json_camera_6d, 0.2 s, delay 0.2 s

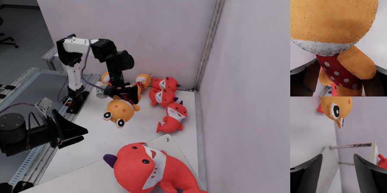R -215 123 577, 73 -22 65, 50 -46 -73, 65. L -79 25 780, 20 97 17, -84 8 54, 74. Camera 807, 0 -72 -69
{"right": {"position": [-0.215, 0.123, 0.577], "rotation": [-0.463, -0.858, 0.223, 0.505, -0.462, -0.729], "gripper": 0.065}, "left": {"position": [-0.079, 0.025, 0.780], "rotation": [-0.506, 0.247, -0.826, -0.839, 0.082, 0.538], "gripper": 0.074}}

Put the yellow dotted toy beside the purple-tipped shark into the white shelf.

{"right": {"position": [-0.234, 0.115, 0.599], "rotation": [-0.745, -0.581, 0.329, 0.315, -0.740, -0.594], "gripper": 0.064}, "left": {"position": [-0.092, 0.053, 0.755], "rotation": [-0.655, 0.181, -0.733, -0.721, 0.140, 0.679], "gripper": 0.034}}
